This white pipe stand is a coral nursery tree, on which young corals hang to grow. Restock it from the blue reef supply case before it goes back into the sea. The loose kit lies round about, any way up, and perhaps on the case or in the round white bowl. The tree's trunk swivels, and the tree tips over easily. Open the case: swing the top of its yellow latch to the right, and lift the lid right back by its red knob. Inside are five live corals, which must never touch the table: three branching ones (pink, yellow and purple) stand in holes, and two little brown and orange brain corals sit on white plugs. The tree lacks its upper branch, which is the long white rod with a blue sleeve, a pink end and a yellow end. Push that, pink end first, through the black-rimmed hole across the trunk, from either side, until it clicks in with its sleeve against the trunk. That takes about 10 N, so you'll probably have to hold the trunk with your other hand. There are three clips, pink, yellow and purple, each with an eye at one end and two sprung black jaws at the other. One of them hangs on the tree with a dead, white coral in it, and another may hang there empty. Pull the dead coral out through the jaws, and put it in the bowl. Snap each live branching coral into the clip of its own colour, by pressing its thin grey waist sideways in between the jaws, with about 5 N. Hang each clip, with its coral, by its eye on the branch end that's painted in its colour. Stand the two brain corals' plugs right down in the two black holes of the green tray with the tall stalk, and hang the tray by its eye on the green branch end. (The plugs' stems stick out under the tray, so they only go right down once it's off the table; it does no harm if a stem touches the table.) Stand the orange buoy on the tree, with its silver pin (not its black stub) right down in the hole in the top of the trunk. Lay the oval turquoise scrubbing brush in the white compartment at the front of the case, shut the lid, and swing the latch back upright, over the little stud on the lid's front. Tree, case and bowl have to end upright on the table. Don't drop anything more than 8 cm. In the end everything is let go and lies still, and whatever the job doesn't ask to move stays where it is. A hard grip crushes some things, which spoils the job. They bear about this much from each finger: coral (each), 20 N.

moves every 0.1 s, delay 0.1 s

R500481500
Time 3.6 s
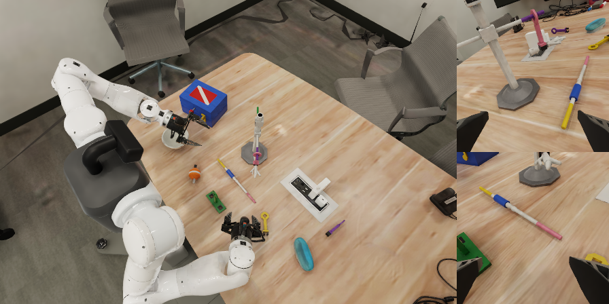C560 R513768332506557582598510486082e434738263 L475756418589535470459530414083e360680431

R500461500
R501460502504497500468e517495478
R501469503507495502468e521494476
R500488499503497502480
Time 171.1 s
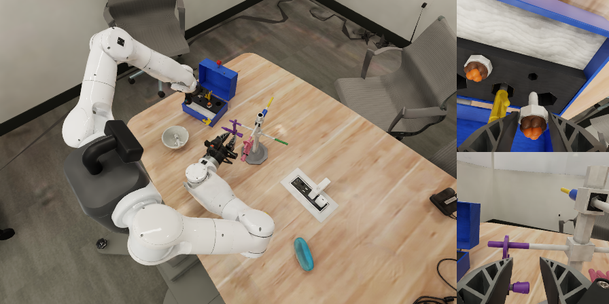C560 R506738409551514585586490450024e519703296 L465763489515586548405500530026e407649434

R515457482483497503488
R516462483484497505491
R517469485485497506492
R519474486485497507495
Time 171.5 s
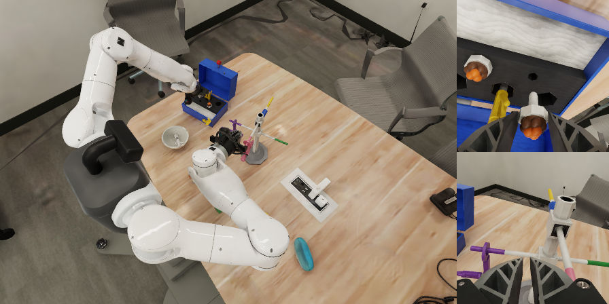C560 R513722400545542579589484458003e525685284 L465763489515586548405500530026e407649434

R516482490488497506500
R515487493492498505500
R513493493492498506500
R513493495494498504500
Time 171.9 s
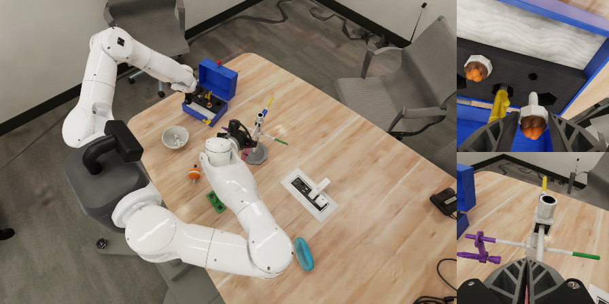C560 R518718397537557573592486464000e525677278 L465763489515586548405500530026e407649434

R513495496495498504500
R513499495493497506500
R516498495493497507500
R514498496495498505500
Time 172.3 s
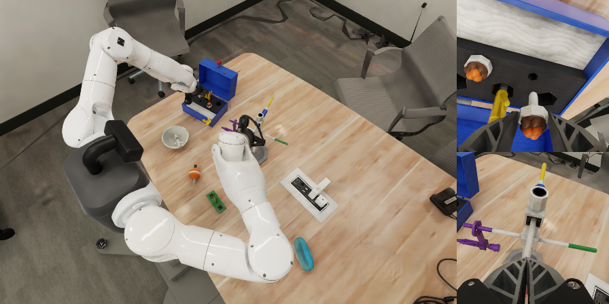C560 R522718394528567569595491470000e524673275 L465763489515586548405500530026e407649434

R514501496496498504500
R513505496496497505500
R516505496496497505500
R515506496496497505500
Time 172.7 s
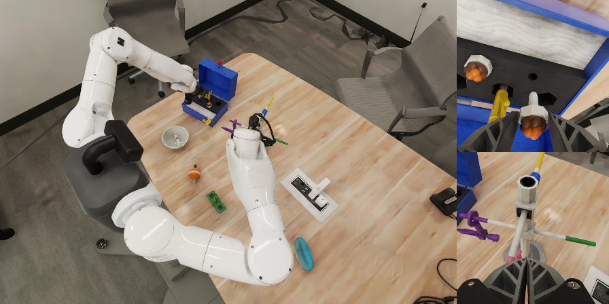C560 R527720392518574565597498476000e524672273 L465763489515586548405500530026e407649434

R511503498497498503500
R507505503e500492504
R503508508e501492508
R503511508
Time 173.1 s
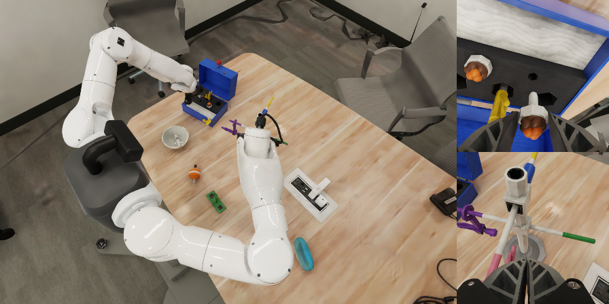C560 R530722392515576563597500478000e524671274 L465763489515586548405500530026e407649434

R503511509
R502511508
R498510509
R495509510e501495512
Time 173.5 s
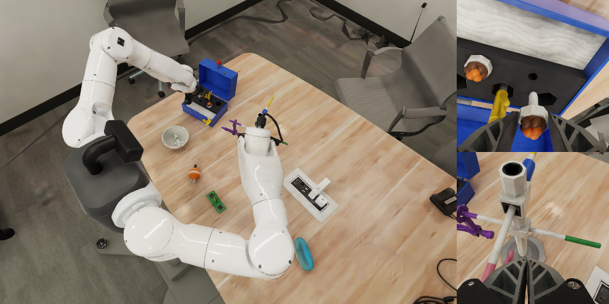C560 R531726396515576563597499478000e525671278 L465763489515586548405500530026e407649434

R496506507e501493509
R495501505
R491499507
R487500508
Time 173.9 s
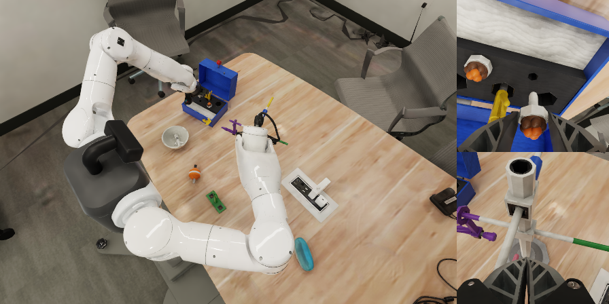C560 R529728399515576563597500477000e525670281 L465763489515586548405500530026e407649434

R486500507
R486500507
R485500508
R485500509
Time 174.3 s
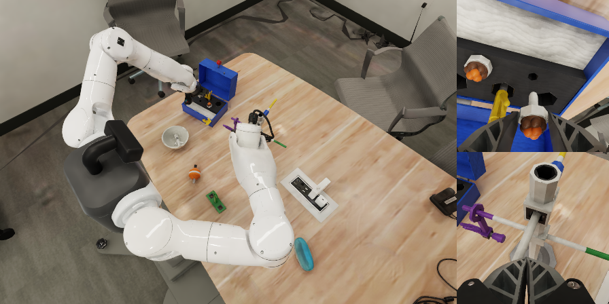C560 R524728401515576563597499477000e525670284 L465763489515586548405500530026e407649434

R486499510
R489500509e500495512
R491500511
R493499512
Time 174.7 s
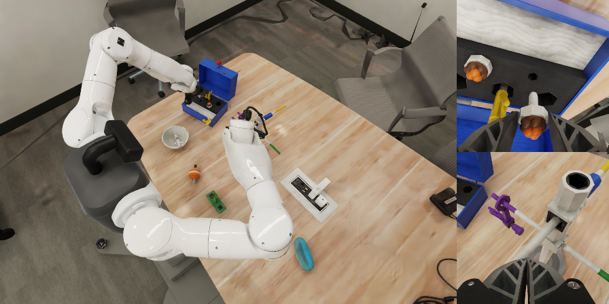C560 R519728405515576563598500478000e526669289 L465763489515586548405500530026e407649434

R492499513
R495499509
R496499509
R496499512
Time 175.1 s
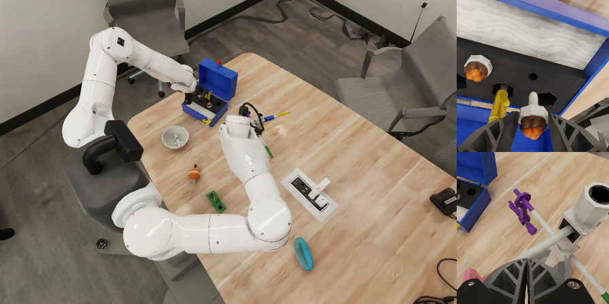C560 R516728409515576563598499478000e525668294 L465763489515586548405500530026e407649434

R494499514
R496499515
R498500515
R500500510
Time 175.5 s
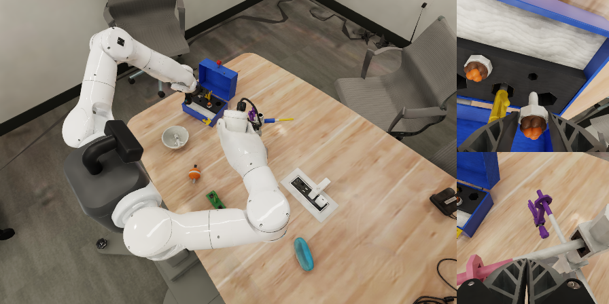C560 R515728415515576563598499478000e525668300 L465763489515586548405500530026e407649434

R500499509
R499499513
R497499504
R497500493
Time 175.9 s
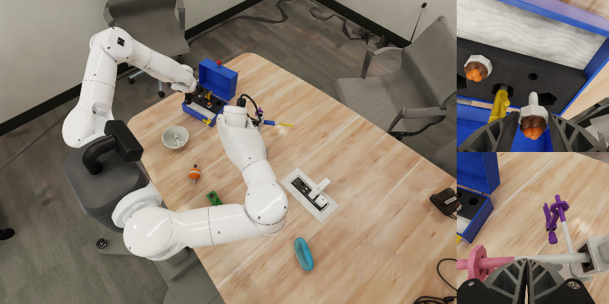C560 R515728418515576563597499478000e524668303 L465763489515586548405500530026e407649434

R499500492
R498495491
R497489486
R496480482
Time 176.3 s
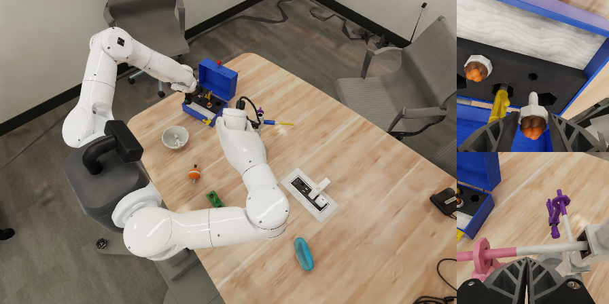C560 R514726414515576563597500477000e525667299 L465763489515586548405500530026e407649434

R495476481
R497483489
R499494497
hold
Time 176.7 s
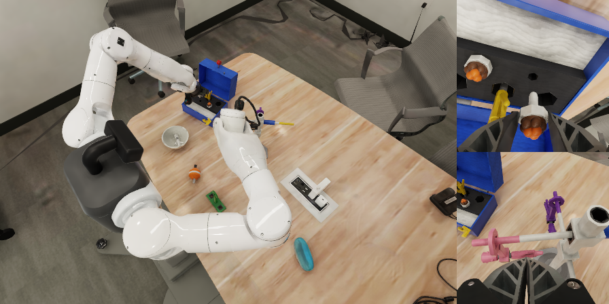C560 R512720409515576563597500478000e525665294 L465763489515586548405500530026e407649434

hold
hold
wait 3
R497503495501498500500
R495506491502495500500
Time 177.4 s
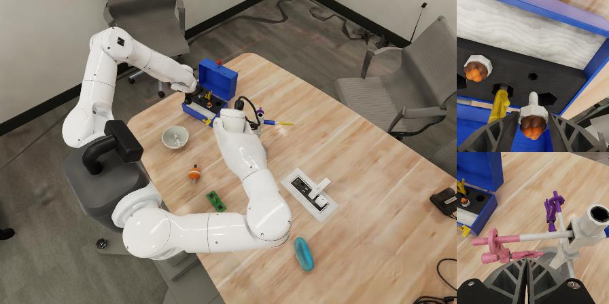C560 R512720409515576563598499478000e525665293 L465763489515586548405500530026e407649434

R492509489502494500500
R492509489502495499500
R491509489502494499500
R491509489502494499500
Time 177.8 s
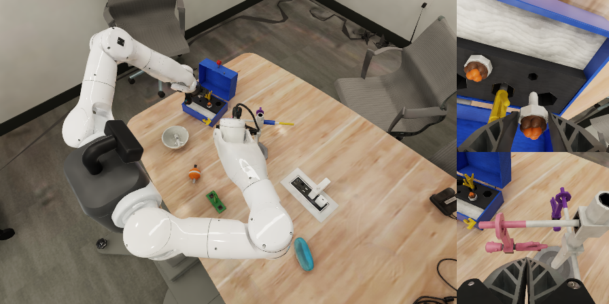C560 R510723404511574567599498486000e525667287 L465763489515586548405500530026e407649434

R494506493502496500500
R494507493502496500540
R495508491502495499540
R493511489502493499538
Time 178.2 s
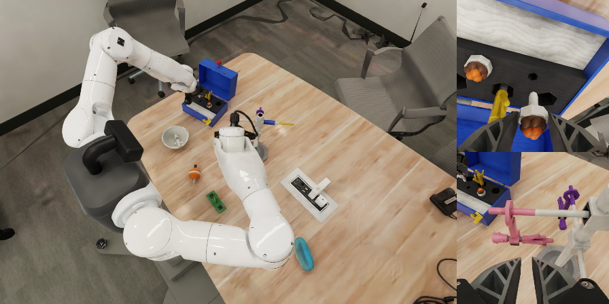C560 R508726400507571570600497494031e525669281 L465763489515586548405500530026e407649434

R493510490502493500518
R493510489502494500507
R494508491502495499500
R494509491502494499500
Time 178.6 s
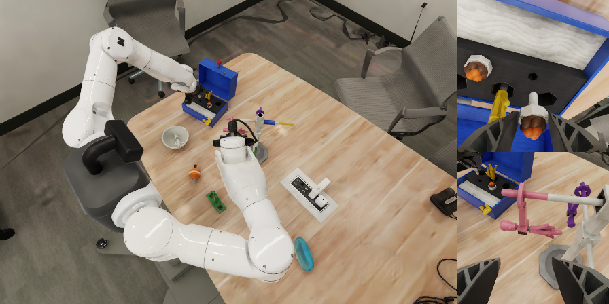C560 R506729397502569572600496501049e524671276 L465763489515586548405500530026e407649434

R494509491502493500500
R495511489501493500500
R495511490502493499500
R495511490502493499500
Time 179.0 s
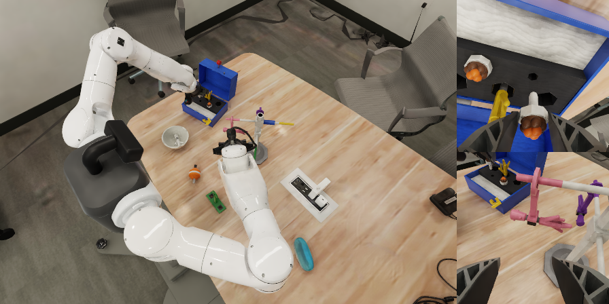C560 R504733393495567574599493512050e523673271 L465763489515586548405500530026e407649434

R496507493501495500500
R497507493501495500500
R496509492502493500500
R496512490501492500500
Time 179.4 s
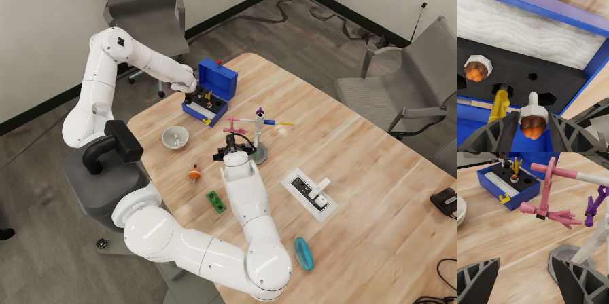C560 R502736390489565575597492521050e522674267 L465763489515586548405500530026e407649434

R497512490501493499500
R498510491502494499500
R498510491501493500500
R499511491501492500500
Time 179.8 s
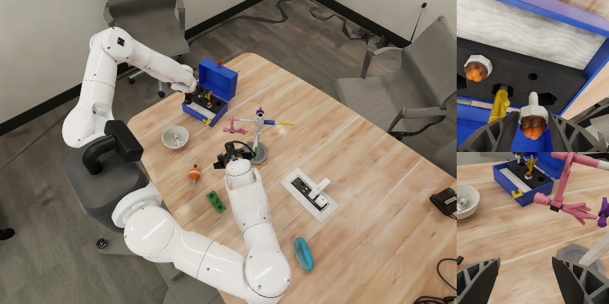C560 R500740386481564575594491532050e521675264 L465763489515586548405500530026e407649434

R499511490501491500500
R498512489501491500500
R500508493501495499500
R500509493500494499500
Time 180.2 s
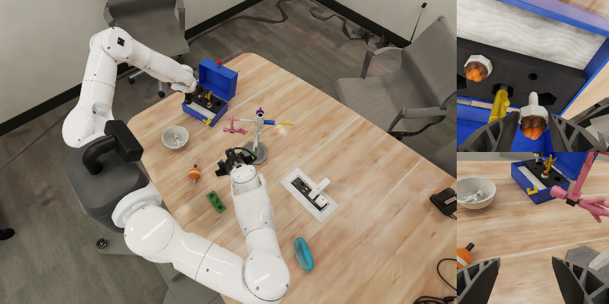C560 R500744383474563573590489541050e520675262 L465763489515586548405500530026e407649434

R498510491501491500500
R500512490500491500500
R500512490500492500500
R500511491500490499500
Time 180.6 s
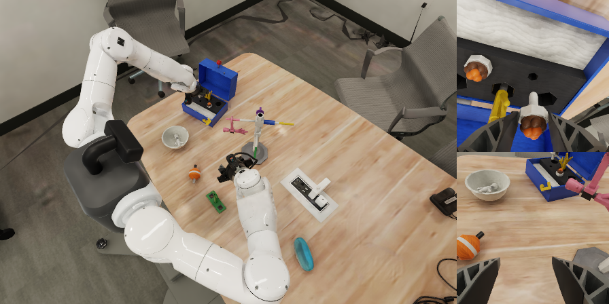C560 R499747379466562570585488552050e520676262 L465763489515586548405500530026e407649434

R499512490500489499500
R500511490500489499500
R499509492500492500500
R500509493499491500500
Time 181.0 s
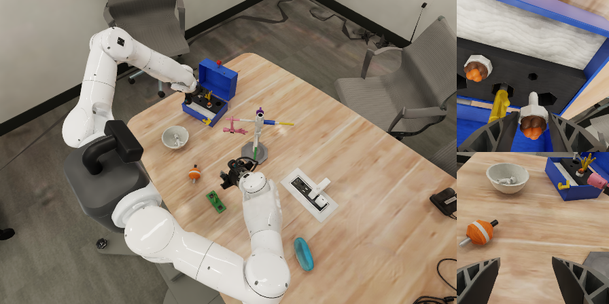C560 R499751375456563565576487564050e521676263 L465763489515586548405500530026e407649434

R499511490499487500500
R501511490499487499500
R501511490498487499500
R500510490498486500500
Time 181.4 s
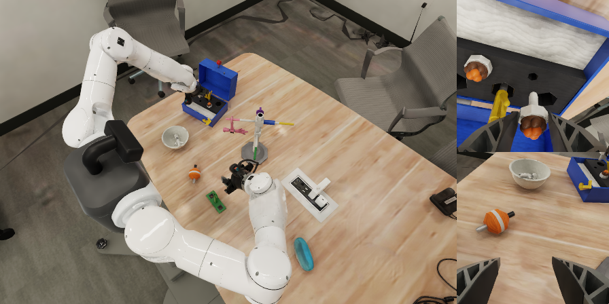C560 R498755370445564554562488578050e522677268 L465763489515586548405500530026e407649434

R501509492499488500500
R502509492498488500500
R501508491498486500500
R502507493498488499500
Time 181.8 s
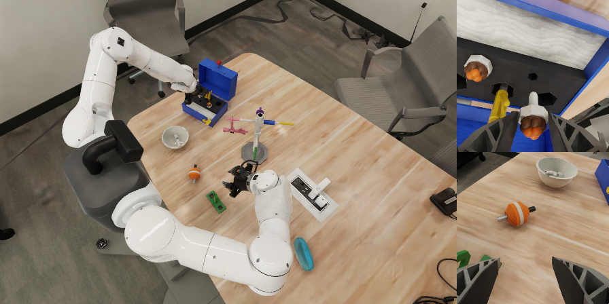C560 R498758367436564543548490587050e524677273 L465763489515586548405500530026e407649434

R502507493498489499500
R501506492498488500500
R502506493498488500500
R502505494498488500500
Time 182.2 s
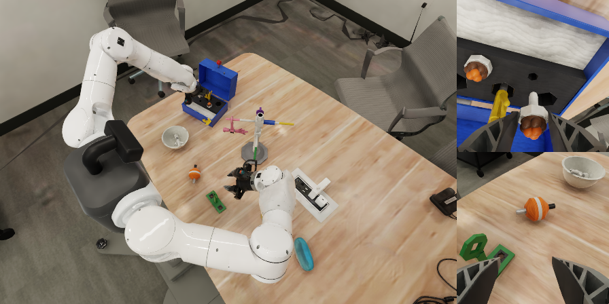C560 R499760364431566529532492594050e525678280 L465763489515586548405500530026e407649434

R501505495498488500500
R501504495498489500500
R501503497498492500500
R501503497498493500500
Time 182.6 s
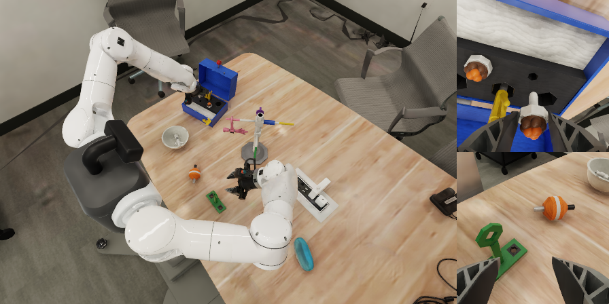C560 R499762362427566516516494599050e526679287 L465763489515586548405500530026e407649434

R501503497499491501500
R501503497499490501500
R501503497498491500500
R501502497498490500500e498496521
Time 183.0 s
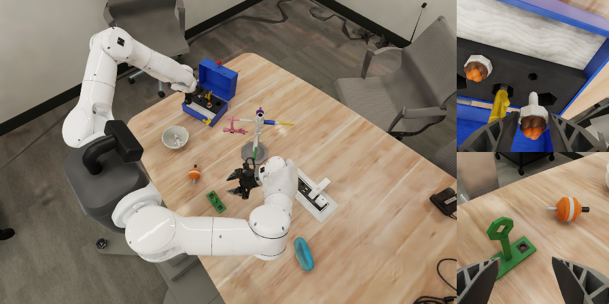C560 R500763360425566503502497600050e525679294 L465763489515586548405500530026e407649434

R501503497499489501500e498495524
R504503497499489500500
R503503497499492500500
R502503498499491500500
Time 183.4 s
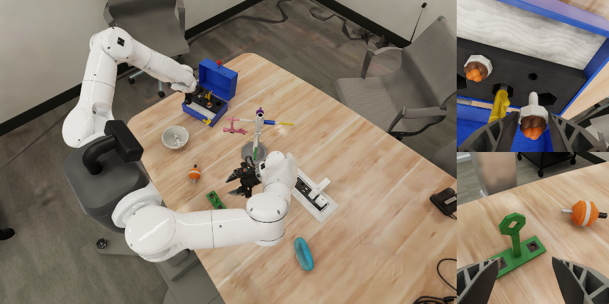C560 R500764358425565492488499599050e525679302 L465763489515586548405500530026e407649434

R501503497498489500500e495499523
R501502499499489501500e494498525
R503502498499492500500
R503502499499497499500
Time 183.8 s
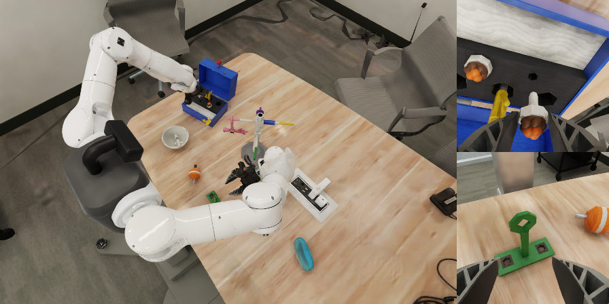C560 R501765357426564481475500597050e523679309 L465763489515586548405500530026e407649434

hold
hold
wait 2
R497503500503500493494
R495506499507500486494
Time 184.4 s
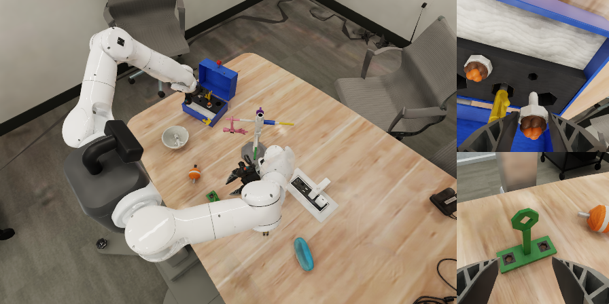C560 R501765357428567480474501597049e523678309 L465763489515586548405500530026e407649434

R491504497507499491490
R488506495505498498493
R488509495504499499500
R491506497
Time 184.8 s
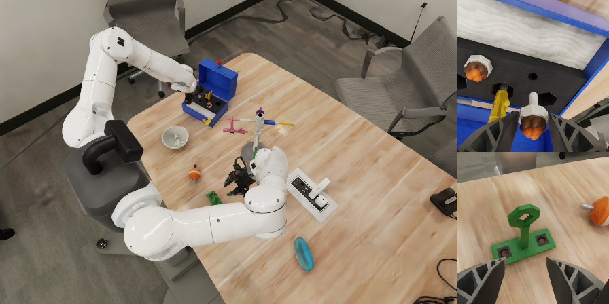C560 R498768357436576486473495596038e524674304 L465763489515586548405500530026e407649434

R490506497497498505500
R489508496493498510500
R491509497493498509500
R493509497496500506500
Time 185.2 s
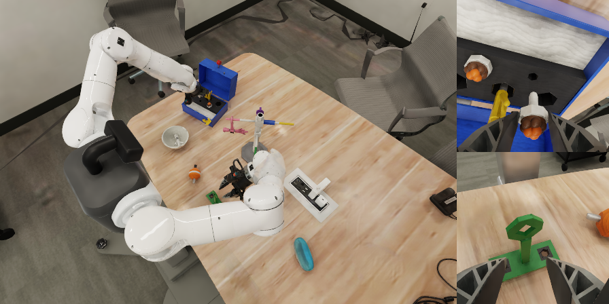C560 R494771355430569480471498596038e524678307 L465763489515586548405500530026e407649434

R491508498497502504500
R490509496497502504500
R489509497498501502500
R489510496
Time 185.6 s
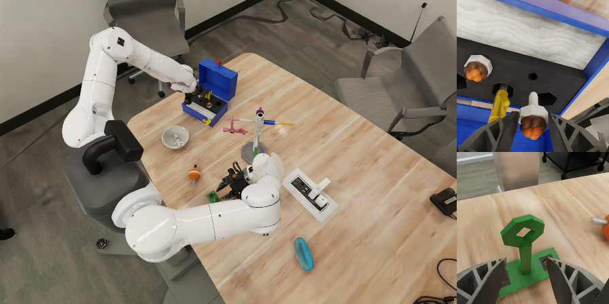C560 R490775354426564479473500596038e523682309 L465763489515586548405500530026e407649434

R489508497
R490507497
R491506498
R494504498
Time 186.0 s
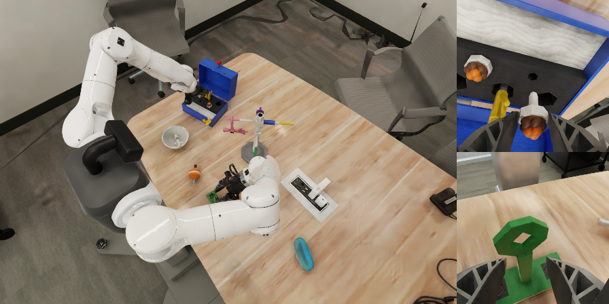C560 R487778353426564479473500596038e523684309 L465763489515586548405500530026e407649434

R497501499
R499500500500500500494
R499500500500500500494
R499500500500500500487
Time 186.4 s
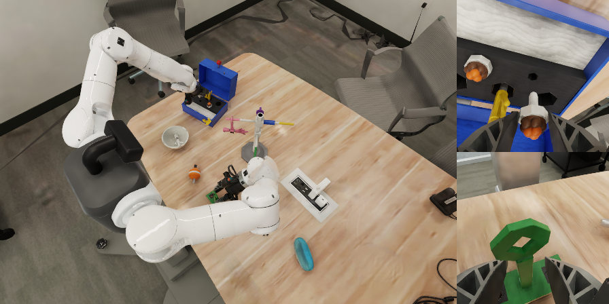C560 R486778353426564479473500596035e523684309 L465763489515587548405500530026e407649434

R499500500500500500487
R499500500500500500487
R500500500500500500487
R500500500500500500489
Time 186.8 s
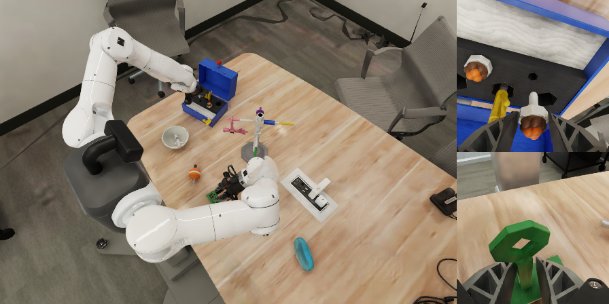C560 R485778353426564479473500596016e523684309 L465763489515587548405500530026e407649434

R500500500500500500492
R500500500500500500495
R500500500500500500495
R500489500500500500504
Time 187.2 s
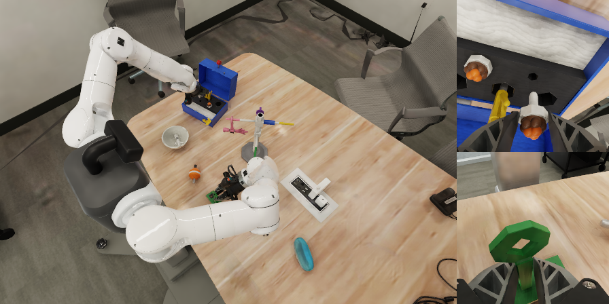C560 R485778353426564479473500596014e523683309 L465763489515587548405500530026e407649434

R500479500
R501464501
R500455501
R501470502
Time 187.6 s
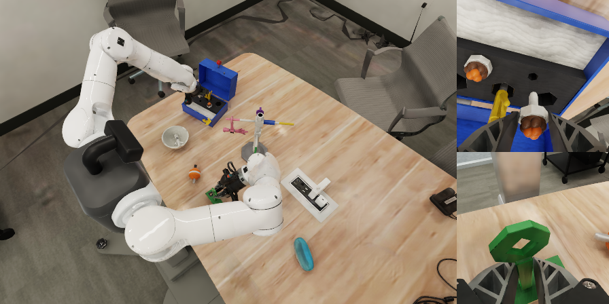C560 R485768353426564478473501596014e524678307 L465763489515587548405500530026e407649434

R500491501e500490501
Re499496503
hold
hold
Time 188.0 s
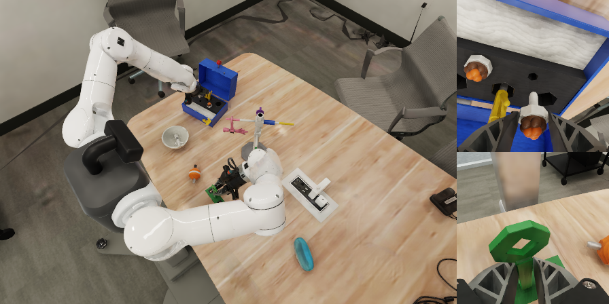C560 R485764353426564479473501596014e524673306 L465763489515587548405500530026e407649434

hold
R497497503500503501500
R496495506499505501500
R497496506499506501500
R497496506499505501500
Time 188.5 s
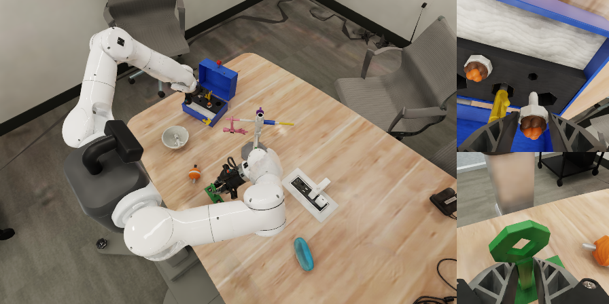C560 R484763354424563481477501597014e524673305 L465763489515587548405500530026e407649434

R497496505499505501500
R497497505499504500500
R498498504500503500500e499493502
R498498503500503500500e499492503
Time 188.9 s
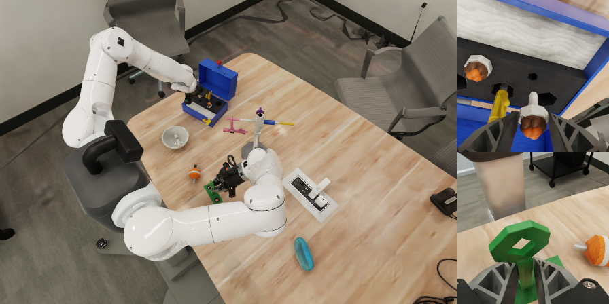C560 R483761356423562485483502599014e524672305 L465763489515587548405500530026e407649434

R499498502499503500500
R498498503499503500500
R498498503499503500500
R498498503499503501500
